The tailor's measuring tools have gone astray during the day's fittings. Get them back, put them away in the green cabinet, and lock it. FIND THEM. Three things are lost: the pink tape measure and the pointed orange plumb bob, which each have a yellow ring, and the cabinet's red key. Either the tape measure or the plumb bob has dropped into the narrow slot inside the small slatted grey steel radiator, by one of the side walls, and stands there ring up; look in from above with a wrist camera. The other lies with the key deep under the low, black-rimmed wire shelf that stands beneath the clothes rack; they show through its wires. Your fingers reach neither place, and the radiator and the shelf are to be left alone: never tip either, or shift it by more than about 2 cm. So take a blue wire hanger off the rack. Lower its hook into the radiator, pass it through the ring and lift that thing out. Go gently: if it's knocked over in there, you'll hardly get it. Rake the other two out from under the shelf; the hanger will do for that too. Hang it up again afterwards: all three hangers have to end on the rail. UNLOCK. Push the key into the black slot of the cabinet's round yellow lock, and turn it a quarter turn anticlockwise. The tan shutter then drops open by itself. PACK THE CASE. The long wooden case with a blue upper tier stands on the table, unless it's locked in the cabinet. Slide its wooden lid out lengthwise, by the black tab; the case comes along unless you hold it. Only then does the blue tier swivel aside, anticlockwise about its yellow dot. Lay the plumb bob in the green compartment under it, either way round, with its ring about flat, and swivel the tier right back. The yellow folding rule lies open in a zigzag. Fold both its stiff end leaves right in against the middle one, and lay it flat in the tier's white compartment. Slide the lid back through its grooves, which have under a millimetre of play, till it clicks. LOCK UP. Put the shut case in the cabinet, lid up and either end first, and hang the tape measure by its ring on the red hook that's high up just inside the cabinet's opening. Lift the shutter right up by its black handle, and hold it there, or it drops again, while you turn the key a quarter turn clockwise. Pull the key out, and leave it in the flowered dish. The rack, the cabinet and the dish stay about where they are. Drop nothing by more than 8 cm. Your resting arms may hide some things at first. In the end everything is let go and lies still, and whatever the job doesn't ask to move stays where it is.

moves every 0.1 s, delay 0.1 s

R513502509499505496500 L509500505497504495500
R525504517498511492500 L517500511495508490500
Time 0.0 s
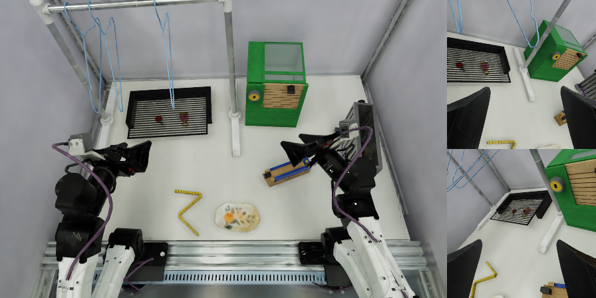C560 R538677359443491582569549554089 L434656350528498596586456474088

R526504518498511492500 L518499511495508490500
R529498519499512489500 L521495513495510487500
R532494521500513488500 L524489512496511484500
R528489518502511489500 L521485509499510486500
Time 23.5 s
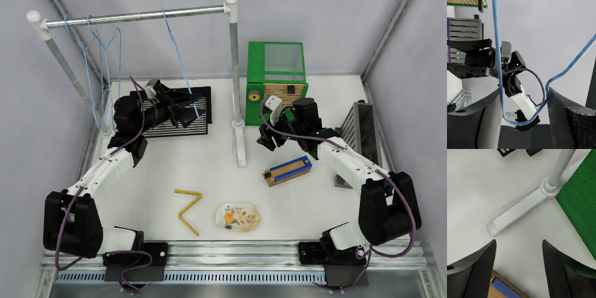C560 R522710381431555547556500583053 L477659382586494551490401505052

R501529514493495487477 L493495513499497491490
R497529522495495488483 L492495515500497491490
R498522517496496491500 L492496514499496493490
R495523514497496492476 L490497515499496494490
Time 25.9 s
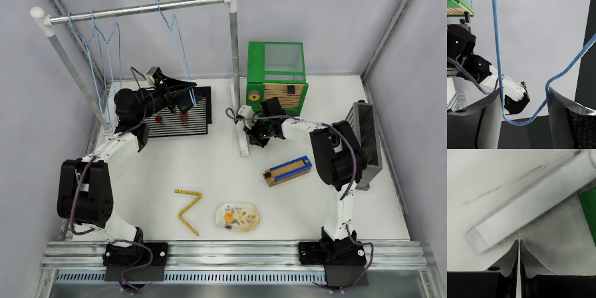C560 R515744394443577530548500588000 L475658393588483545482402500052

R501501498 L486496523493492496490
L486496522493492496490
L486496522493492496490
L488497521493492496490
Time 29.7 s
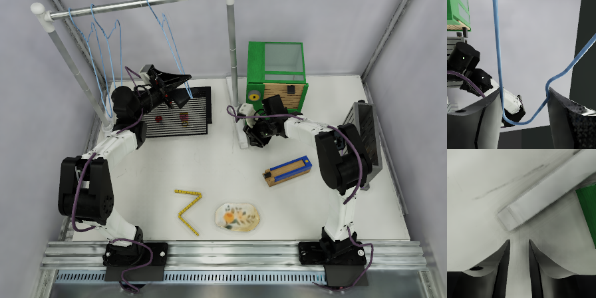C560 R516739393443577530548501588020 L471657398583482553478403502052

R501495494501523502510
R497500499503526502506
R493495505506528504510
R493489511509530505506
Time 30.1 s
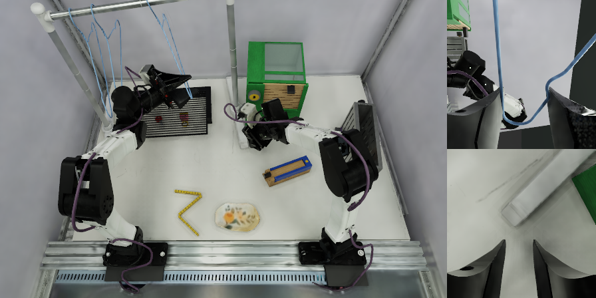C560 R516737390449577539562501578032 L471657398583482552478403502052

R494485515510532505510
R494484516511532505506
R495485514511532506510
R497487513510533506506
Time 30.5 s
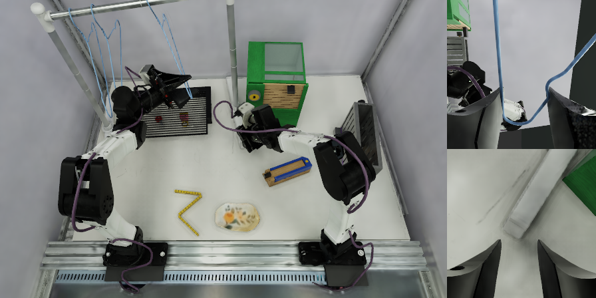C560 R512736391458574552577499564042 L471657398583482552478403502052

R499489512510533505510
R499490512510533505506
R500492512509532505509
R500495512508531504506
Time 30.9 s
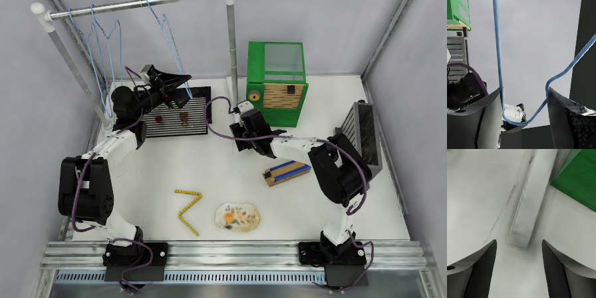C560 R508734394472568568592498539053 L471657398583482552478403502052

R502497512507525503500
R503495512507519502500
R504499512506513502500
R504504514505509501500
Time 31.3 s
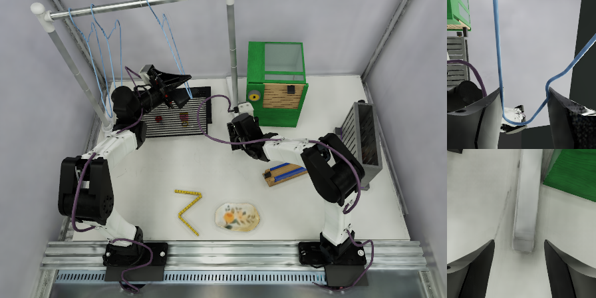C560 R506735395484566573597499523058 L471657398583482552478403502052

R502510515505507501500
R501512516504505501500
R501510516505505501500
R502506517505505502500
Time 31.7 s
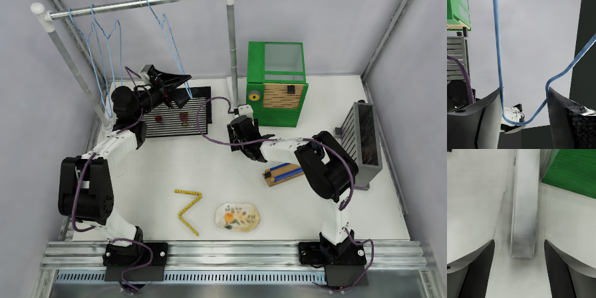C560 R507739396487566574598498519058 L471657398583482552478403502052

R501503516506505502500
R502498515506505502500
R502498514506504502500
R502498514505504502500
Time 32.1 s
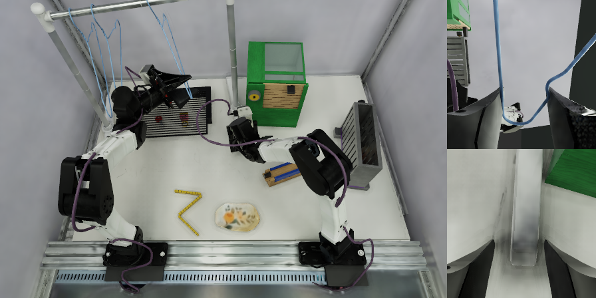C560 R506743397487566574598498519058 L471657398583482552478403502052

R502501514505504501500
R502503514504504501500
R502501512504504501500
R502498511504503501500
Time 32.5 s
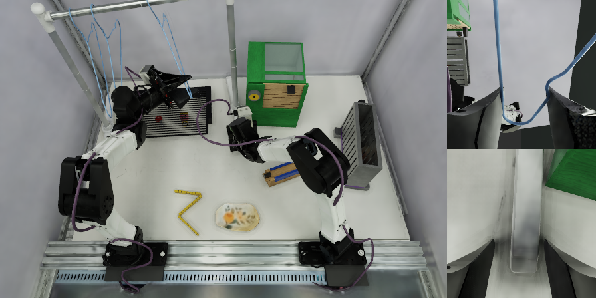C560 R506745399487565575598499518058 L471657398583482552477403502052

R504498508504503501500
R504498507503503500500
R504498507503503500500
R504498506503503500460
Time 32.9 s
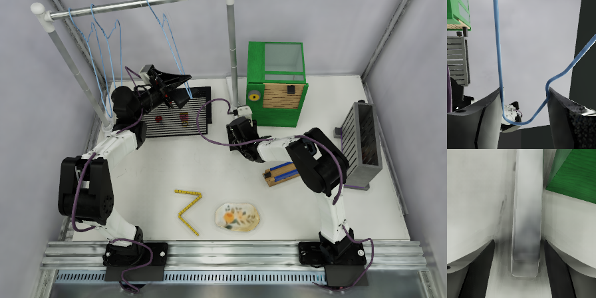C560 R505745400487564575598499518058 L471657398583482552477403502052

R504498506503503500460
R504498505503503500460
R501499503501501500468
R500499502501501500467
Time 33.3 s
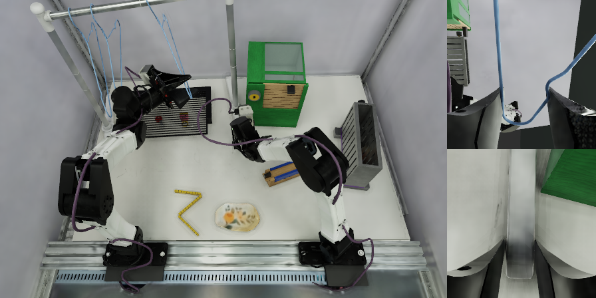C560 R506745401489563577599499516034 L471657398583482553477403502052

R499499502501501500467
R500499502
R500499502
R501499502
R500499502
R500499502
R500499502
R500499502
R501499502
R501499502
R501499502
hold
R498499497501502500490
R495499493501503500490
R494499490501505500490
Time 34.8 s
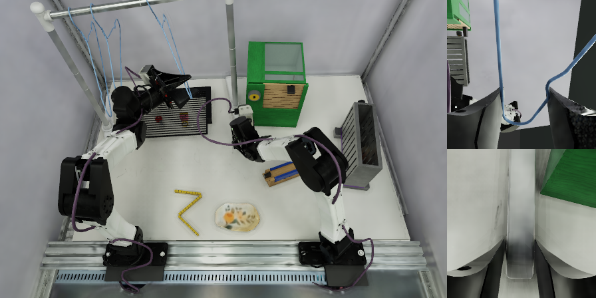C560 R506745402489563577599499515034 L471657398583482553477403503052

R492499487500507501490
R490499484499507501490
R488499481498506502490
R487500479498505502490
